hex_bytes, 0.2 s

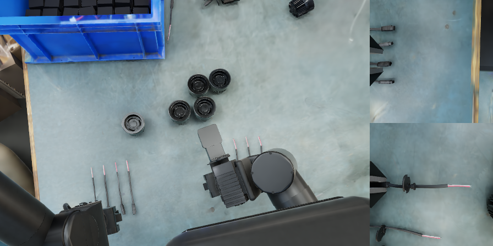R 87 919 76, -2 100 9, 94 -1 34, 8. L -189 891 -17, -2 99 10, -98 0 -22, 19. Camera 955, 0 97 24, 100 0 0

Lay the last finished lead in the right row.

7DF80F889819783854FFF800800800800800800D03
